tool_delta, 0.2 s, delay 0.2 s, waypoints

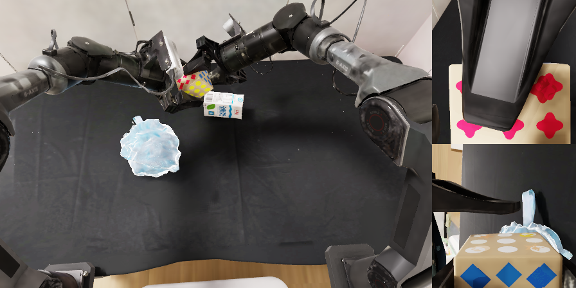R -41 486 420, -82 57 0, 56 81 15, 56. L -57 496 402, 77 59 24, 30 -2 -95, 99. Camera 684, 0 89 45, 100 0 0

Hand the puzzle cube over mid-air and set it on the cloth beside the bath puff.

R500500500499500500460 L500499500501501501444
